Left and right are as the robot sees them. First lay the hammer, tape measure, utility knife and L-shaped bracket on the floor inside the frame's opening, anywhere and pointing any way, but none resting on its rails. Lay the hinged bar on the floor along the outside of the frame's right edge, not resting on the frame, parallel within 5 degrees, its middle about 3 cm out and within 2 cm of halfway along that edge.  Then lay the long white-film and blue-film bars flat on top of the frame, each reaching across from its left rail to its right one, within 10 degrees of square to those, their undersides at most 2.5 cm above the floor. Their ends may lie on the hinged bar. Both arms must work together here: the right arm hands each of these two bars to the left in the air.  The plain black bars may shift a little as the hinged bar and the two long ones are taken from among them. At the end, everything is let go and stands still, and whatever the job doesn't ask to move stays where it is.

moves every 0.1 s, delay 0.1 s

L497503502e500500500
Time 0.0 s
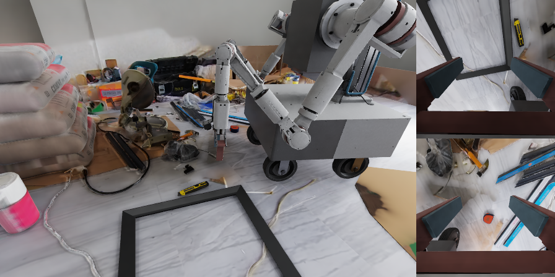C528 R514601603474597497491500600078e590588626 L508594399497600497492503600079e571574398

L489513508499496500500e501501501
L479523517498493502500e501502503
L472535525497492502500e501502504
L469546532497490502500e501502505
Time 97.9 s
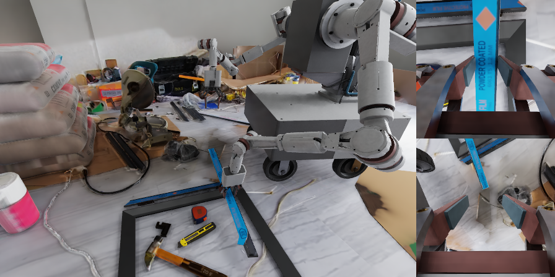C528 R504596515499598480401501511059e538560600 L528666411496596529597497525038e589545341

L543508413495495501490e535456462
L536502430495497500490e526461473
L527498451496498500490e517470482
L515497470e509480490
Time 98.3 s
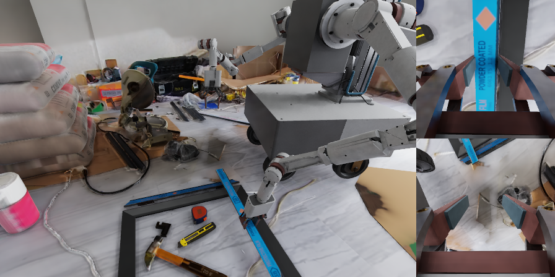C528 R504596515499598480401501511059e538560600 L543667382492597523595500531038e601531328

L506499489e503493496
L501500497
hold
hold
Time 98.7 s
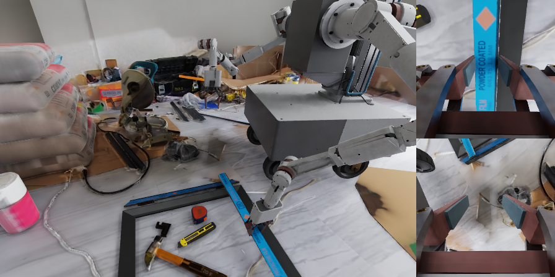C528 R504596515499598480401501511059e538560600 L544667378492597522595500531038e603528326

hold
L501506500
L501512500
L501512500
L500512500e514520505
L500513500e517524506
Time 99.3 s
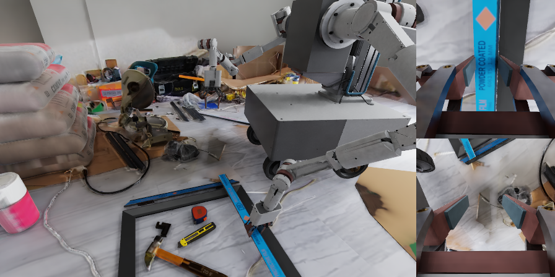C528 R504596515499598480401501511059e538560600 L544671379492597522595501530038e604531327

L502513502
L502507501500500500516
L501501499500500501516
L500500500500500500514
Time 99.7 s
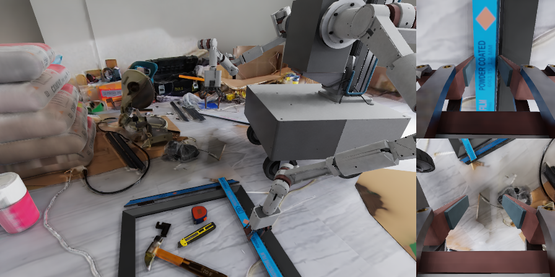C528 R504596515499598480401501511059e538560600 L544674379491597522595501531048e607537329

hold
hold
hold
hold
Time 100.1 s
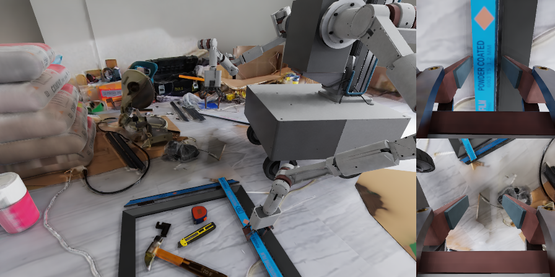C528 R504596515499598480401501511059e538560600 L544674379492597522595501531052e608536328

L500488500
L500476500
L500472500500500501519e511487492
L500473499500500501519e512487493
L499485499500499500512
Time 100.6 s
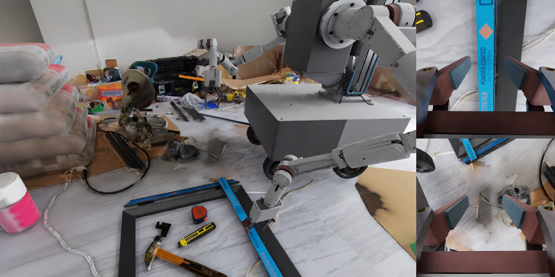C528 R504596515499598480401501511059e538560600 L544663380491597523595502531068e610532326

L500496499
hold
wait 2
R499504502499502500500e503503504
R498514509497508498500e510511512
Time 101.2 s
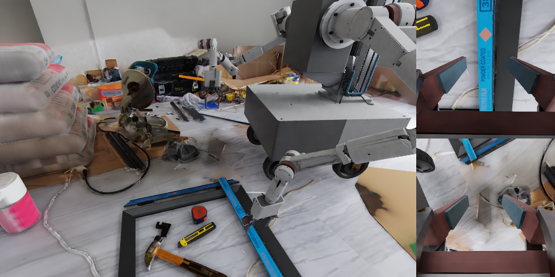C528 R504596515498598479401500511059e540562602 L544662380491597522595501531070e610530325

R497529519496516495500e520520523
R497544532495524492500e530528533
R500558545495530491500e543533543
R503568559496535490500e554533551
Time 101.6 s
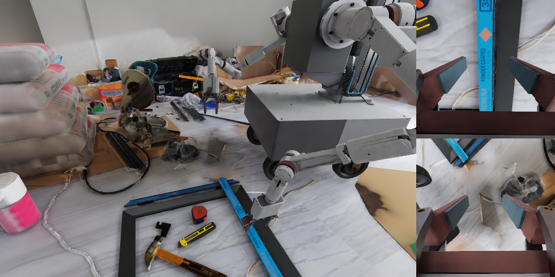C528 R502614527499596472411512544059e552571615 L544662380491597523595501531070e610530325

R511576575497539489500e565530557
R520580591500542490500e575524562
R529580604503543491500e581513564
R539574616505542492500e584501564
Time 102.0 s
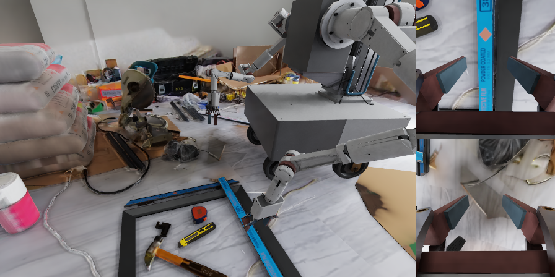C528 R508646563494596472457523587059e581579639 L544662380491597522595501531070e610530325

R547564624507540494500e585488563
R553551625508537496500e581476559
R555537624510533498500e573466555
R554523617511528499500e563459548
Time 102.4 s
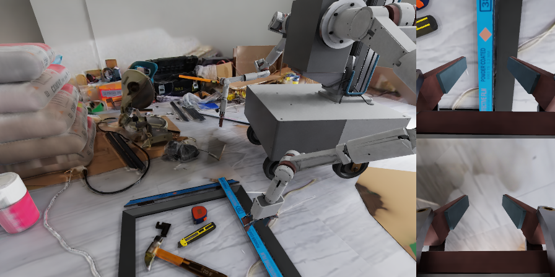C528 R526668616487598489513513598059e612572664 L544662380491597522595501531070e610530325

R549510602510523501500e551456541
R542501589509518502500e540456535
R534497570507513501500e529462526
R524495549506509501500e519472518
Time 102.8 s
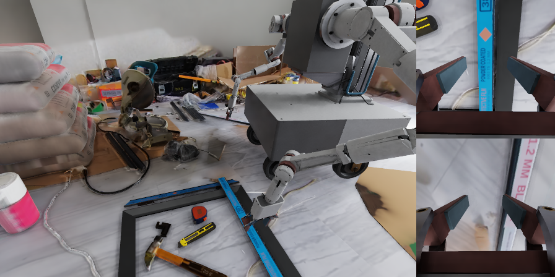C528 R543669654483598506541502591059e630557679 L544662380491597523595501531070e610530325

R513496529504505501500e510482510
R505498510e504493504
R502500502
hold
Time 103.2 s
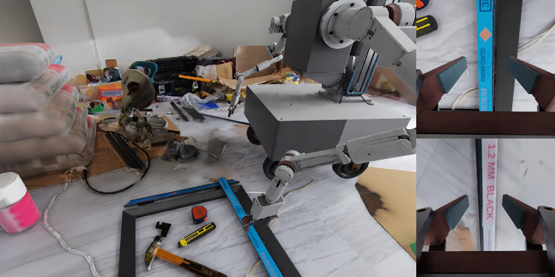C528 R546668661482598510545500589059e634551682 L544662380491597523595501531070e610530325

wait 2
R501506501
R501512502
R501513503
R501508501
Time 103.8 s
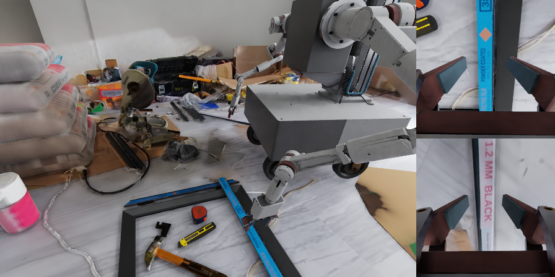C528 R546672662482598510546500589059e634552681 L544662380491597522595501531070e610530325

R501509500
R500512500
R500514499
R500509500
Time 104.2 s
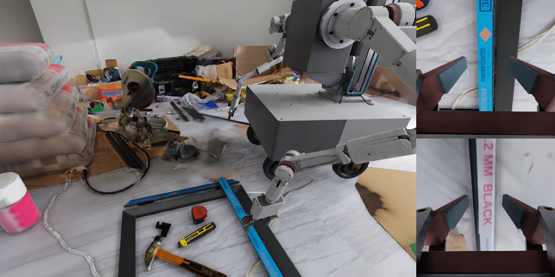C528 R546676662482598510546499589059e634554680 L544662380491597522595501531070e610530325

R501503500499501500460
R500500500499500500460
R500500500500500500460
R500500500500500500460
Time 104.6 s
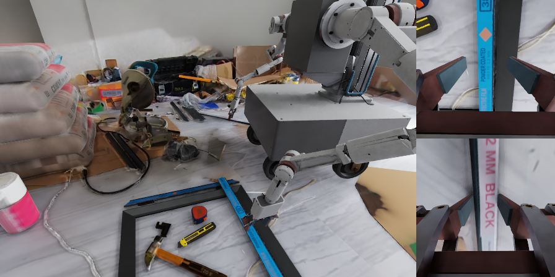C528 R546677662481598509546500589042e634555679 L544662380491597523595501531070e610530325

R500500499500500500460
R500500501500500500460
R505499500
R510499500
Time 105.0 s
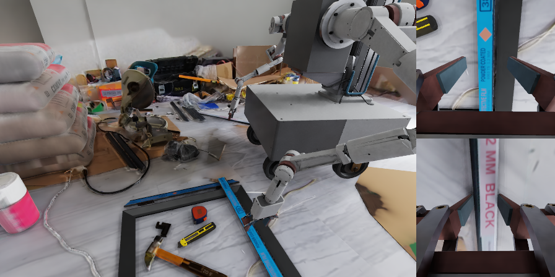C528 R546677662481598509546500589042e634554680 L544662380491597523595501531070e610530325

R512499499
R512499499
R507487500
R502475500
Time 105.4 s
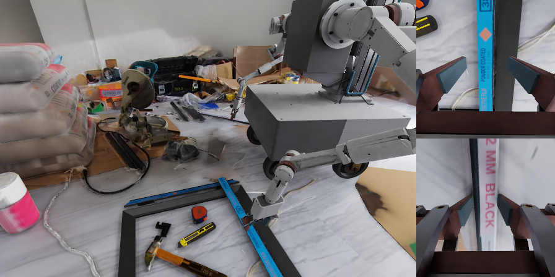C528 R552675661482598509545500589042e637550682 L544662380491597523595501531070e610530325

R500462501
R500452501
R499458502
R499469502
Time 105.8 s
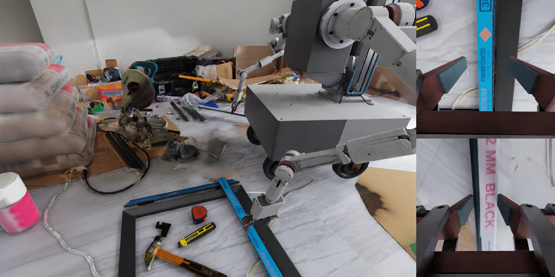C528 R551658662482598509546501589042e637541687 L544662380491597523595501531070e610530325

R500484501
R500496501
hold
hold
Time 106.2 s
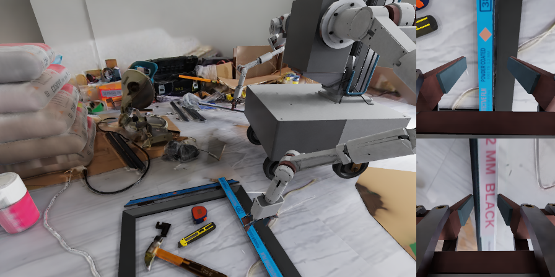C528 R551654662482598509545500589042e637537690 L544662380491597523595501531070e610530326

hold
L498501505e499504502
L493504518502500499500e495514507
L485506537504500498500e488527514
L475505555504501498500e480538523
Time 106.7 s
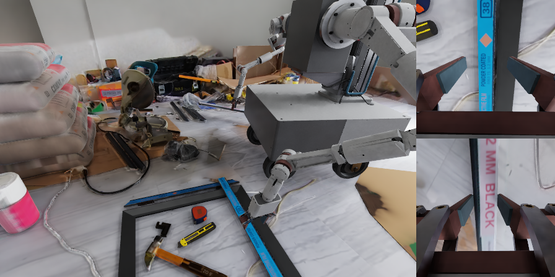C528 R551654662482598509546500589042e637537690 L541664387493597524595499531070e606537330

L466501572505503498500e470545533
L460494590506505498500e460547543
L454483601505506499500e449542553
L453471611505509499500e441535563
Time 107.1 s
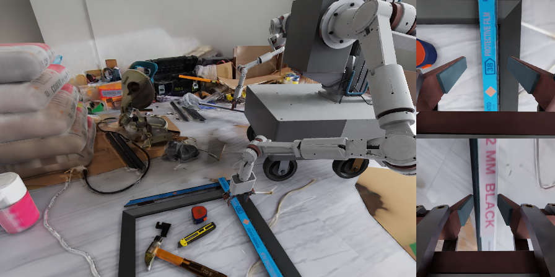C528 R551654662482598509546500589042e637537690 L526661422499595531597493525070e590553347

L454459613503512500500e435525571
L457448611501513502500e434512575
L465441605500514503500e437499576
L470436595498513504500e442488574
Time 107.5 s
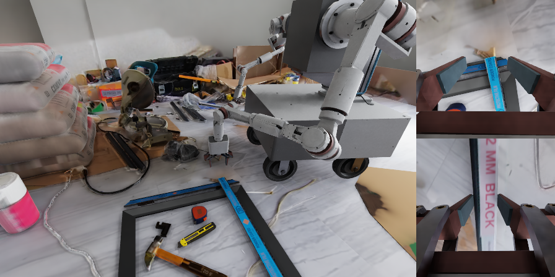C528 R551654662482598509546500589042e637537690 L508638471505595530600494504070e562559379

L479439581497512505500e452482568
L486446565497511505500e464480557
L491458546497508504500e475482543
L496474528499504503500e486488525
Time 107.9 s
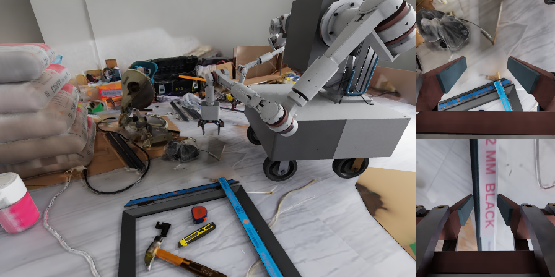C528 R551654662482598509546500589042e637537690 L502619493503597525600499491070e548554398

L499490511e495496509
L499498501
L500500500
hold
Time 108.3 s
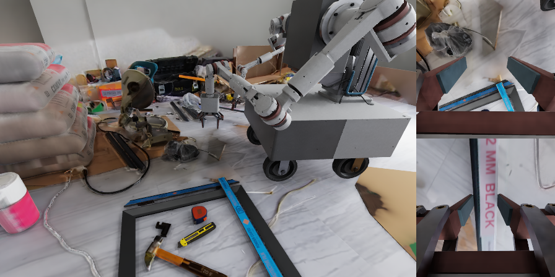C528 R551653662482598509545500589042e636539689 L502616497502597525599501489070e546552403

hold
R496499495500498500490e498506498
R485497482500493499490e492520492
R471493464499487499490e482536485
R458487447498481499490e471546478
R450478437498476500490e459551472
